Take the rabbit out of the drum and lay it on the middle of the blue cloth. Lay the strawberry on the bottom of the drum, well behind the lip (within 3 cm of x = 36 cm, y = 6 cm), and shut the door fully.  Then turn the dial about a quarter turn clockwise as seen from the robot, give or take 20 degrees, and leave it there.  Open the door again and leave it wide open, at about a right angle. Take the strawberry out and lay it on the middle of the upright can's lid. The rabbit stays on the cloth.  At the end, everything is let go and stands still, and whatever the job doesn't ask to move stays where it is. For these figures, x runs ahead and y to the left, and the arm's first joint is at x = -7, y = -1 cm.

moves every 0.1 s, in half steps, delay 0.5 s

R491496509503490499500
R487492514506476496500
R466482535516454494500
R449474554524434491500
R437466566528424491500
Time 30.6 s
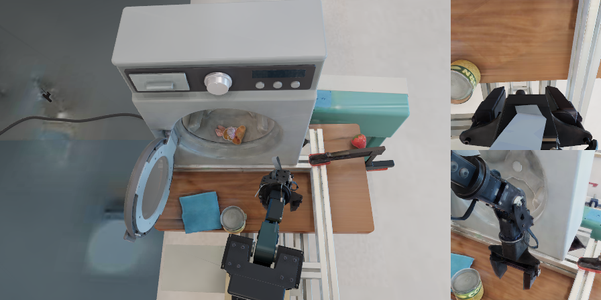C565 R517705300505599491400506507049

R435464570529420489500
R436466572529420489500
R434466573529422489500
R441474581526430490500
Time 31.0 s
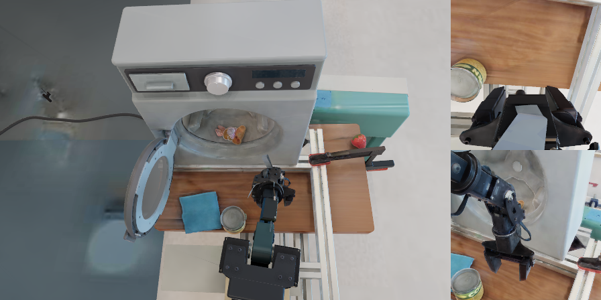C565 R510703305507600500402507484049

R448480586524436491500
R462492588517448492500
R471498588514458493500
R482502584511468494500
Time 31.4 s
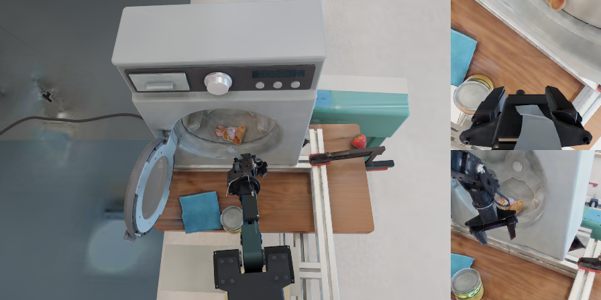C565 R497696318505597525424520438049

R488506574509476495500
R495506550506484496500
R501504531503490497500
R507502514502494496500
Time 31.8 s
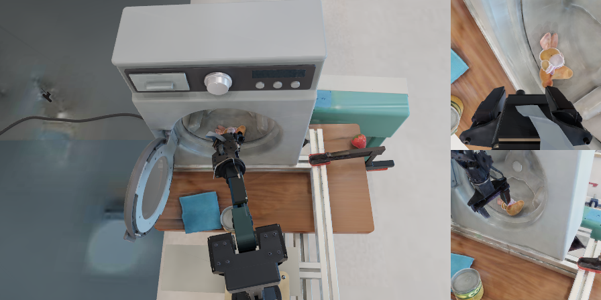C565 R489693336498592540456535417049

R509500504
R511500500
R510500502
R510500502
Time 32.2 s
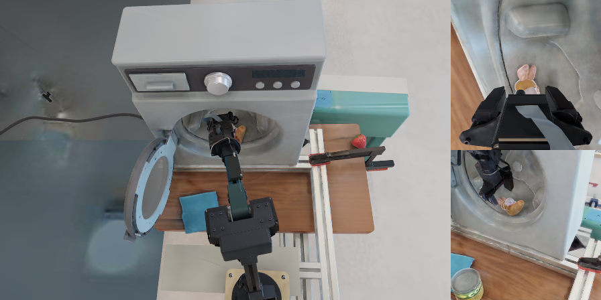C565 R486694347493590543467539414049

R508500501
R504500500
hold
hold
R503516503492500499500
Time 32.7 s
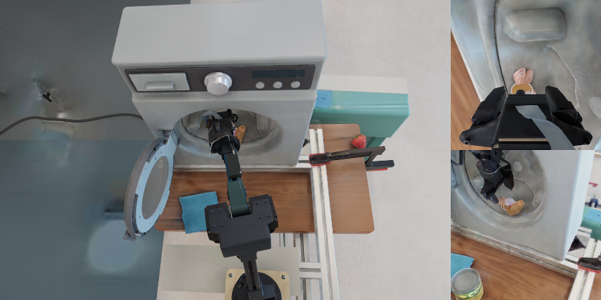C565 R486694347493590543467539414049

R505530504483502499500
R503544508481502498500
R504550511484502497500
R504542511489502500500
R503534508493502501500
R505518504496502500464
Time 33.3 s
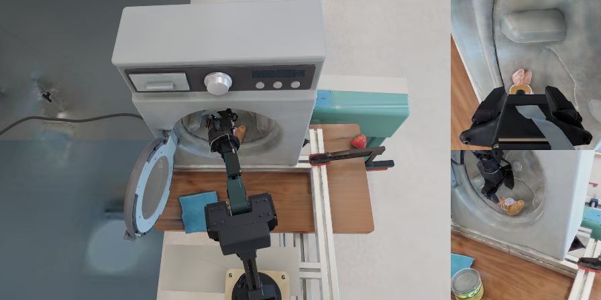C565 R486696348494592540468536412049

R505506502498502499464
R504498500500502500478
R504498500500502500484
R504498500500502500485
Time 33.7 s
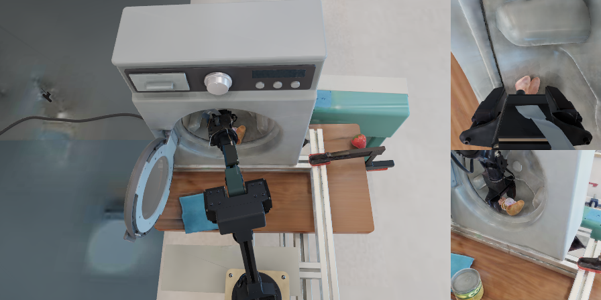C565 R485704350495594533469530410049

R504498500500502500485
R502486495
R500476489
R496464470
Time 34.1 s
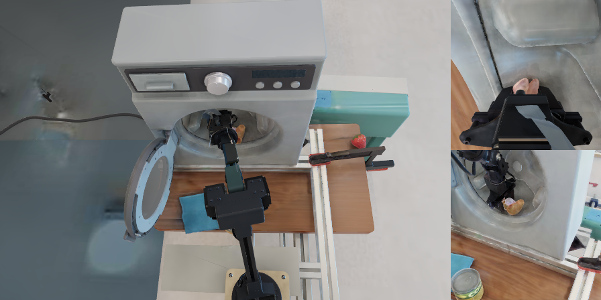C565 R485705350495595532469529409028

R495452454504498500490
R492462439509498500490
R492478435511500500490
R492488450509496500490
R489492466506496501490
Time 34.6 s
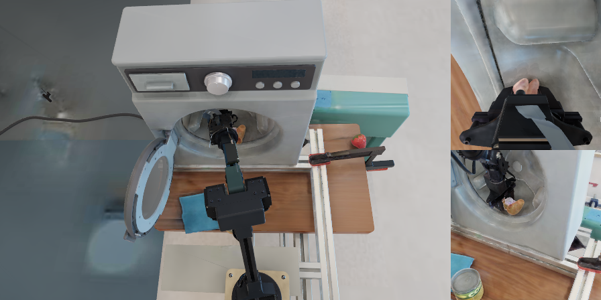C565 R486702349495595532469529409027

R491494485
R493496492
R493498497
R493500497
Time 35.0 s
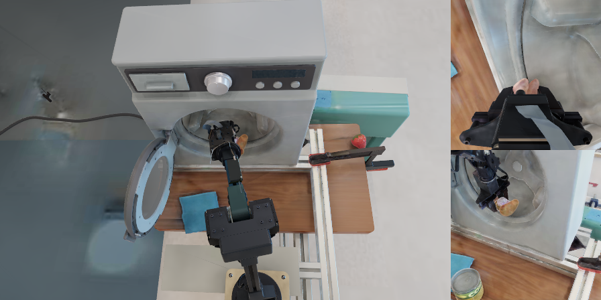C565 R487697337495593535467532411027

R493500497
R493500497
R495498498
hold
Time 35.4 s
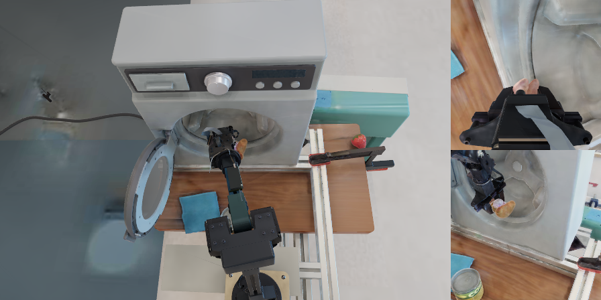C565 R486697336494593536467533411027

hold
hold
hold
R495504487496494498490
R488508473495490498490
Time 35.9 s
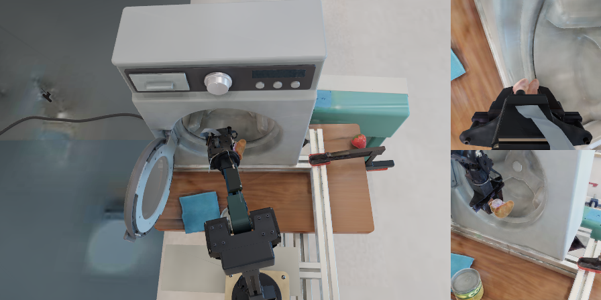C565 R486696335494593537468533411027

R473522444489480495490
R459534420483472494490
R443552413482466492490
R433566415482468492490
R429576419482468492490
R430580427481470494490
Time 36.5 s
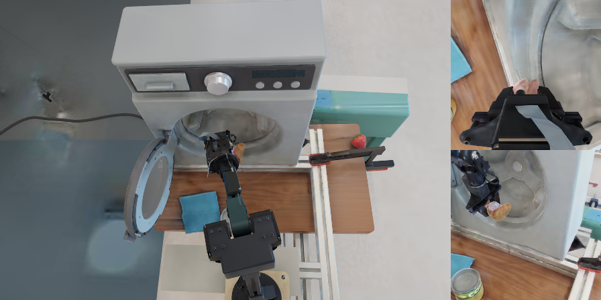C565 R483700327494595531475528407027

R446576440484476493490
R459568451487484494490
R475556467491490496490
R487552476493494497490
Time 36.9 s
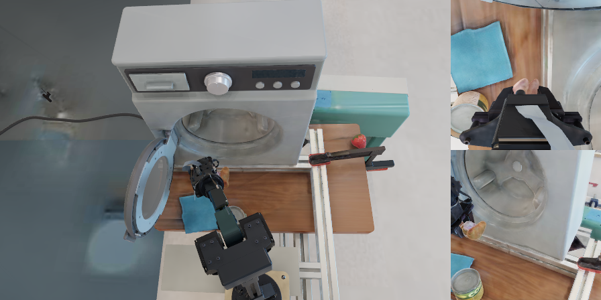C565 R472708314492597522496522403027

R495542487
R500536491
R500520496498500499522
R502510496498502499523
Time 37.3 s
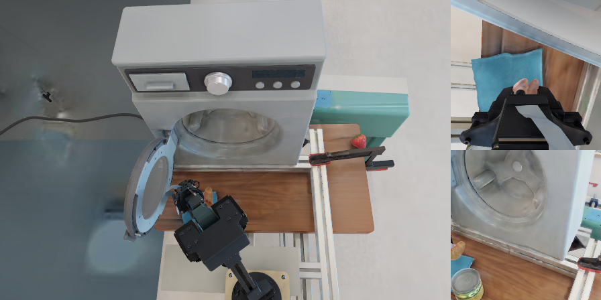C565 R463721305493599514509515402027

R499506497498502499516
R499506497
R501504498
R501504498
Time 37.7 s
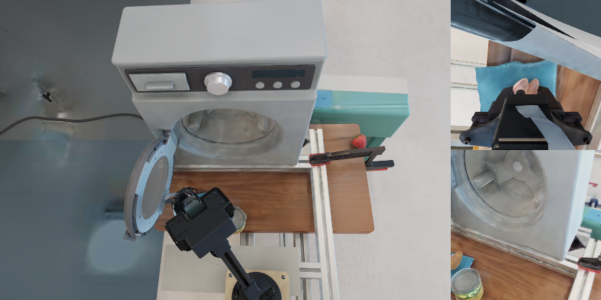C565 R462727303494599513510513401032

hold
hold
hold
hold
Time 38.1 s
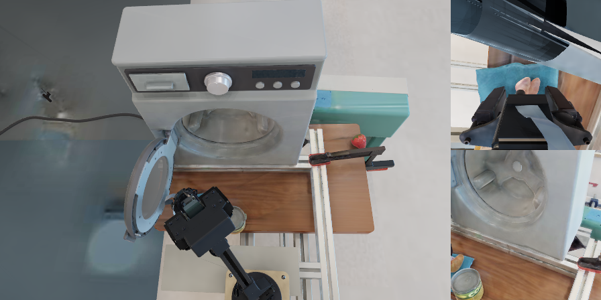C565 R462727303494599513509513401048

hold
hold
hold
hold
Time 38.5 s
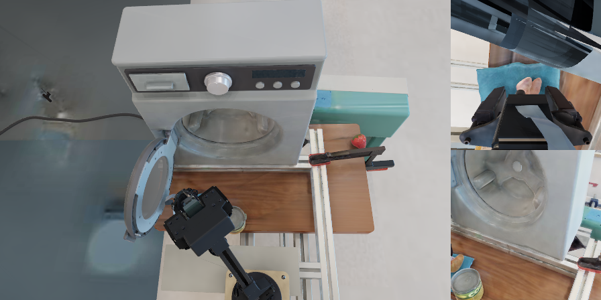C565 R462728303494599512510513401048

R501486498
R500472500
R504444502
R510420502502504501500
R542426510505516502500
R575444514506524501500
R614454519506536496500
R637454523506544496500
R649458524506548496500
R653462526506548496500
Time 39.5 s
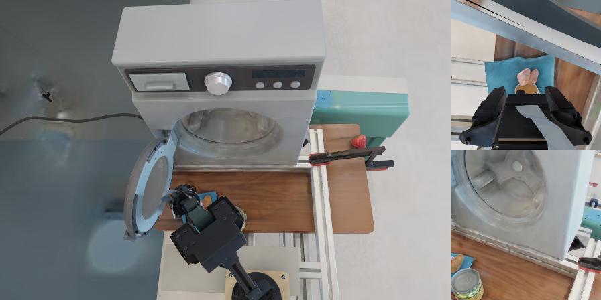C565 R464716302494599512508513401048

R654468524506546496500
R657472523506546496500
R656476525506544496500
R657478527506544496500
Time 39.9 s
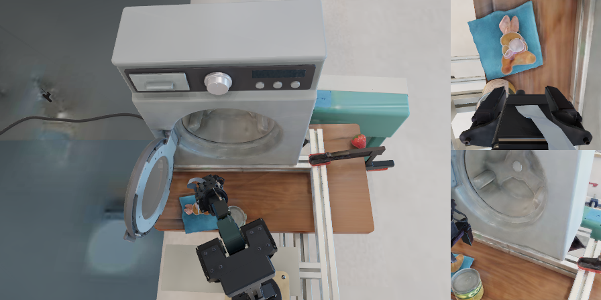C565 R487708307500599516482516403048

R657480523505544498500
R656484520503542497500
R647486534503544497500
R637490547505544498500
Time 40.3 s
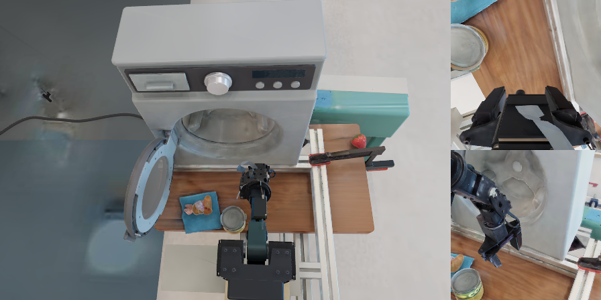C565 R515703312509598519459521411048

R613496560505540498500
R593500566503538497500
R573502572502530496500
R560504571502528496500
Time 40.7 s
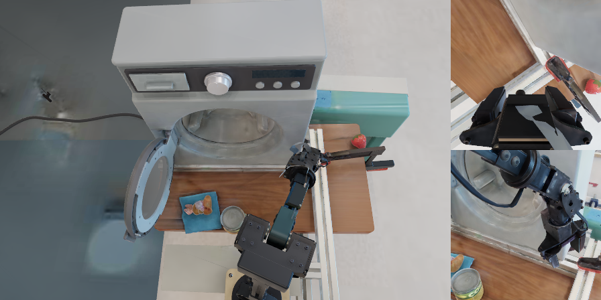C565 R544699319517597519438525425048

R553510568503526499500
R545512565503522499500
R545528556501518498500
R547544547501516498500
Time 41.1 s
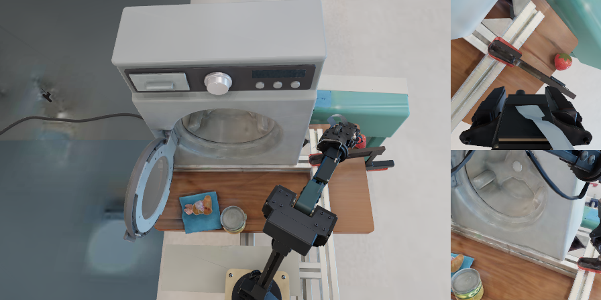C565 R561698334522596518421528445048

R538566528500510500500
R533580510498506499500
R529578500
R529572500
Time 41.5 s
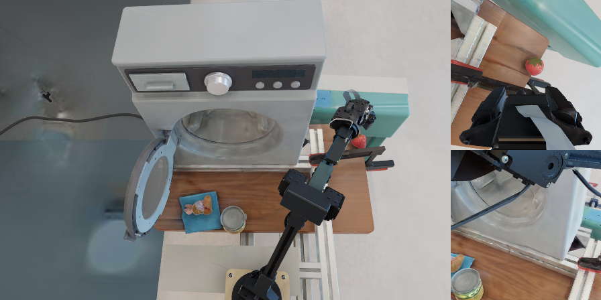C565 R572700349526595516413530462048

R523550497
R522530495
R520510496
R515500496
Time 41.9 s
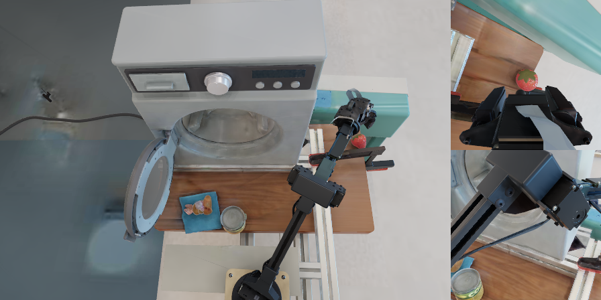C565 R575715353525596513412528463048

R512496497
R513498495
R512496497
R512494497
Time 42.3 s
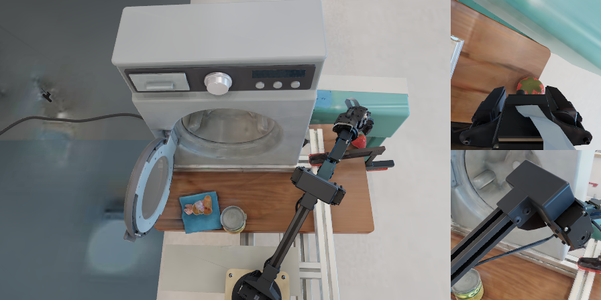C565 R577722353525596512411528464048

R510496498
R505498498
hold
hold
hold
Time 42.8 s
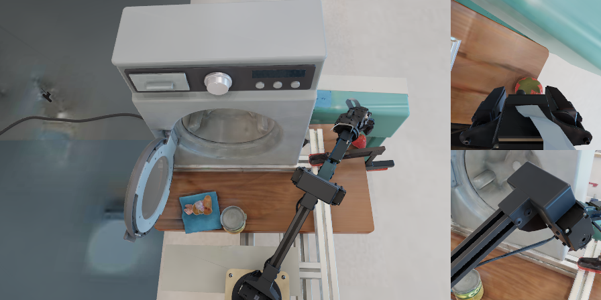C565 R578721353526596513411529464048

R504508500
R504520500
R506530501
R506534501
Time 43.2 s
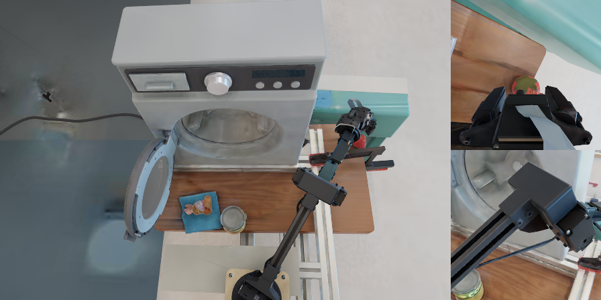C565 R579721353526596513411529465048

R508534501
R507528503
R506524501
R504522500
R501512498499500502476
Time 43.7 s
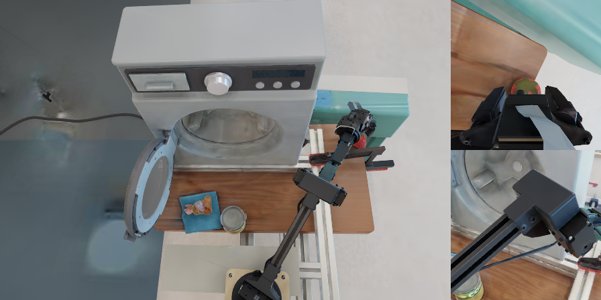C565 R580726353526596513411529465048

R498506499499500502476
R496504498499500502486
R496504498499500502487
R495504496497500503488
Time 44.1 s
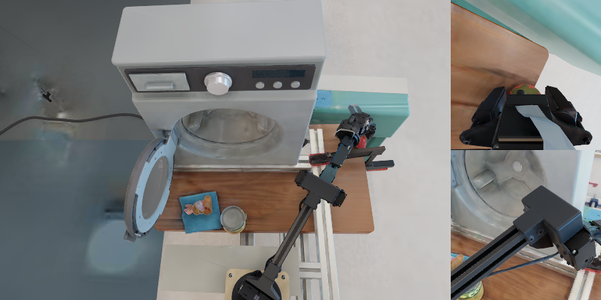C565 R582730354527595514411531466044

R496504498499500502488
hold
R496504498
hold
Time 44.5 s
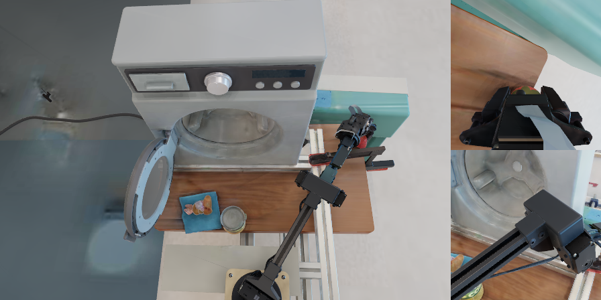C565 R582730354527595514411531466037

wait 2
R496486500
R494474499
R484446497
R476420500
R474392508
R472386509
R460400495502502501490
R453408487503506503490
R450432469507514508490
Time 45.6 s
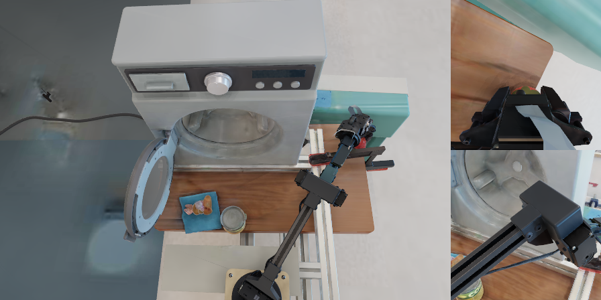C565 R580724352526596513411529466037

R452452456510520511490
R455472444512526512490
R457482439514528513490
R460484438514528513490
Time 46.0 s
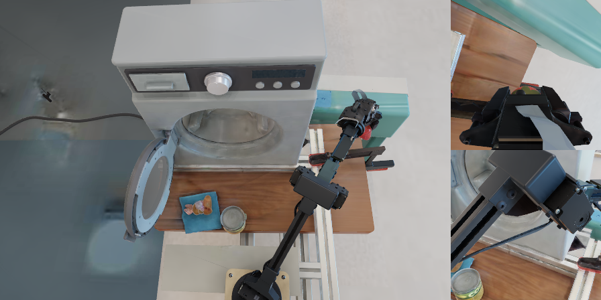C565 R576705350526596513410529468037

R466486440512528512490
R479486455509520509490
R486488472506512505490
R495492487505508502490
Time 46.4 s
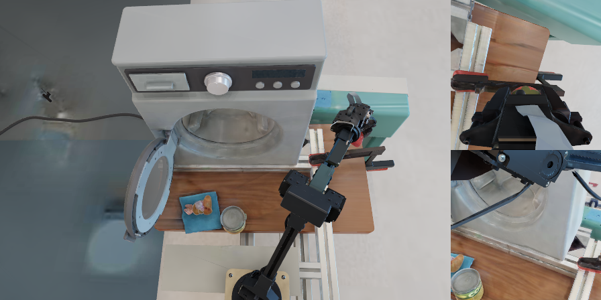C565 R565700340520597515404522484037

R499494497504504502490
R500496500
R500496500
R499496502
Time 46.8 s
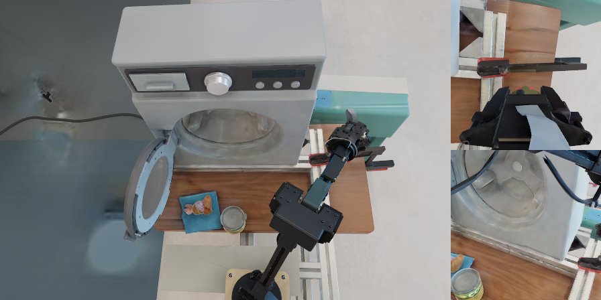C565 R560698331515597517401516497037

R500496500
hold
R488498492502506501490
R476498485501510503490
R444498468504516506490
R420498455504522511490
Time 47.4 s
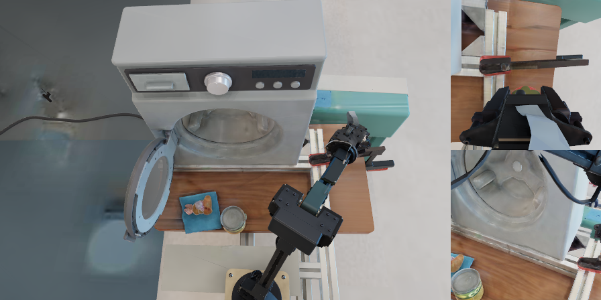C565 R560698331515597518401515499037

R394496454504518511490
R372496462506512511490
R360496485507496510490
R359498502508482506490
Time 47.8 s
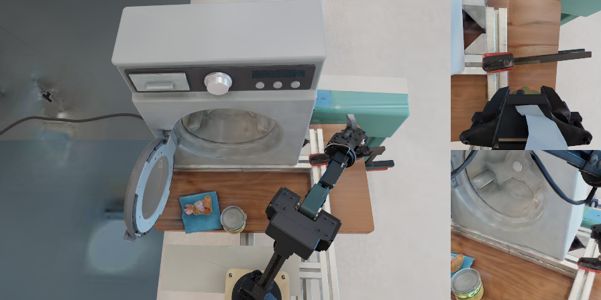C565 R557698326514597518401513510037

R356498518509472504490
R354500526510466502490
R364500544510468502490
R375504553508470501490
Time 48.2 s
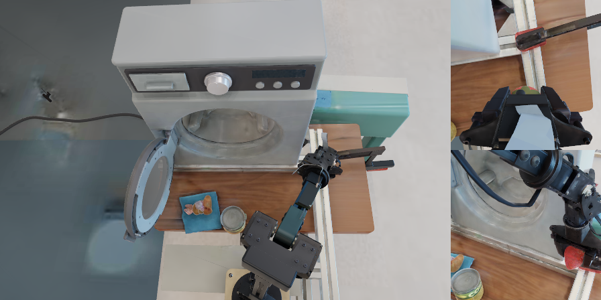C565 R535697318509598520403504523037

R403506573509476500490
R425508589509480500490
R447508597507486499490
R456510601507490499490
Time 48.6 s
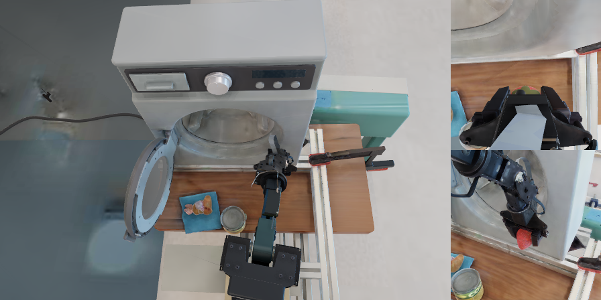C565 R508697322501596528400499508037

R462512593505492498490
R465516581503494497490
R476522557502494496490
R483530538501494498490
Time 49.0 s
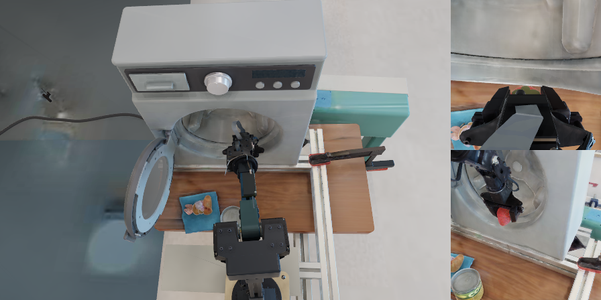C565 R493696338496594535400497498037

R487530523499494497490
R490526517
R491516509
R491506505
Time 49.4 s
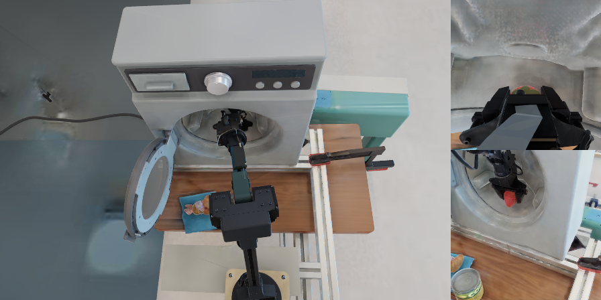C565 R489698355496591540400497496037

R492502503501496498514
R492504503501496498512
R490504502500496500509
R492504503
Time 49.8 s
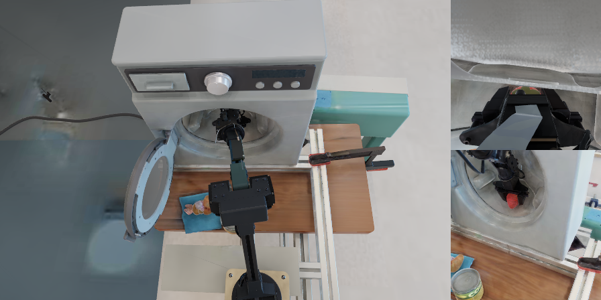C565 R488702358496592539400497496037

R493504501
R495500502
hold
hold
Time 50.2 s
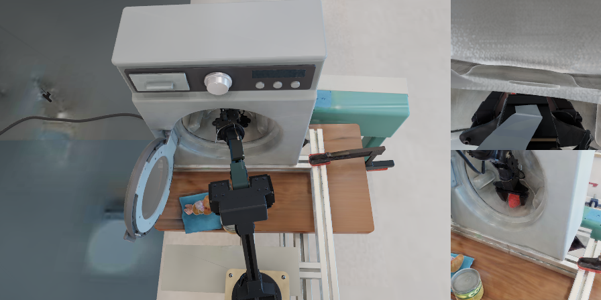C565 R488702358496592539400497496048

hold
hold
hold
hold
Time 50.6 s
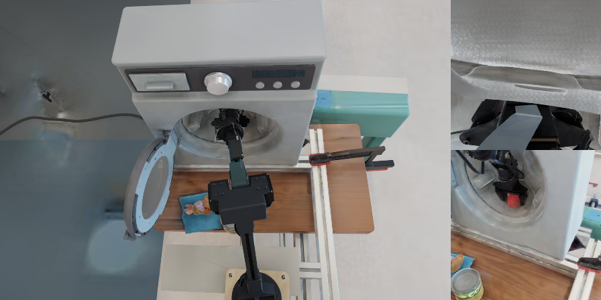C565 R487703358496592539400497496048

R502484495507498499500
R500470489513496499500
R500458465517494501500
R502440448519494502500
R493448413504494500500
R484458390494492499500
R474460378487486499500
R469458374484484497500
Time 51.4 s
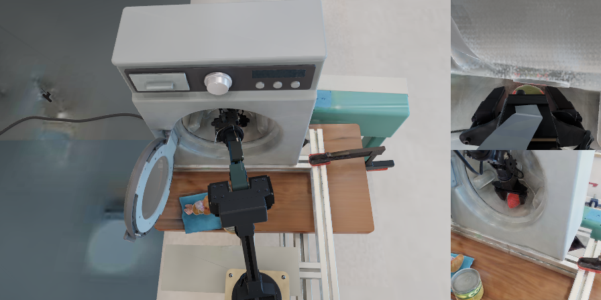C565 R488700357495589546400498493048

R460450381484474493460
R452442388482466492460
R444436396483460490466
R441434398483456488486
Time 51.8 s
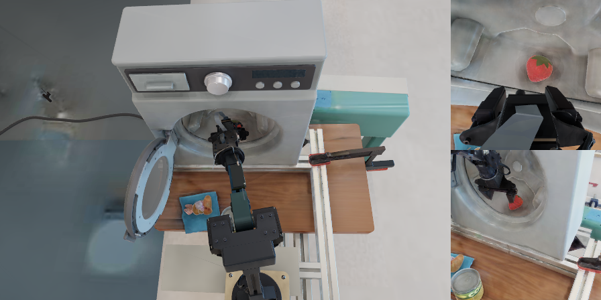C565 R485690338493589545401499486048

R439432402482452487500
R439432402482452487500
R437428408485454489500
R436430405485454489500
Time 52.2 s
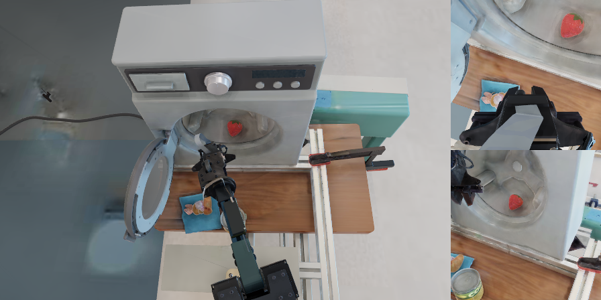C565 R476680315489595530405499467000

R428438421488454492500
R420448435488458492500
R399468465492466494500
R383488491497470497500
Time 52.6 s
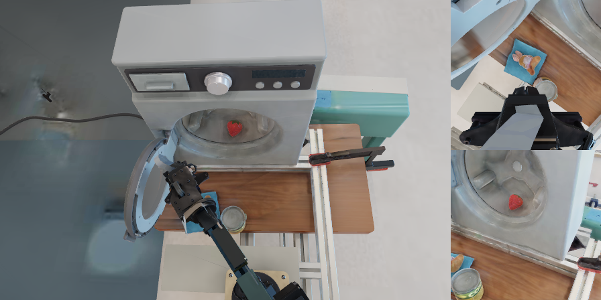C565 R463666291493599509424500435000

R393506513497480497500
R406514523496490494500
R442522531498500495500
R470532532497504497500
